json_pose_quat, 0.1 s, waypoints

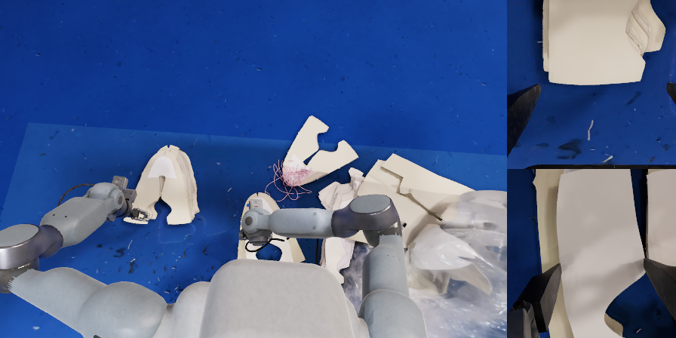R 288 26 32, 0 2 -100, 10 -100 -1, 72. L 324 473 54, 0 -1 -100, -7 -100 1, 100. Camera 61 27 1447, 33 2 -94, 7 -100 1
{"right": {"position": [0.288, 0.026, 0.032], "rotation": [0.008, -0.999, -0.048, -0.003], "gripper": 0.072}, "left": {"position": [0.324, 0.473, 0.054], "rotation": [0.006, 0.999, -0.037, 0.001], "gripper": 0.100}}

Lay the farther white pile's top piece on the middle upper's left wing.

{"right": {"position": [0.284, 0.026, 0.020], "rotation": [0.006, -0.999, -0.050, -0.004], "gripper": 0.068}, "left": {"position": [0.320, 0.479, 0.034], "rotation": [-0.001, 0.999, -0.036, 0.003], "gripper": 0.101}}
